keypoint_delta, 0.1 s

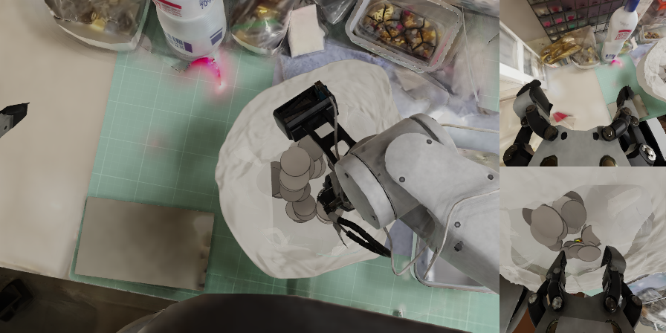R 124 987 156, -8 99 12, 83 0 56, 67. L -290 797 234, 35 56 75, 90 0 -43, 120. Camera 1030, 0 98 18, 100 0 0

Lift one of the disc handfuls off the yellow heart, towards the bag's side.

R499501500505501501497501497
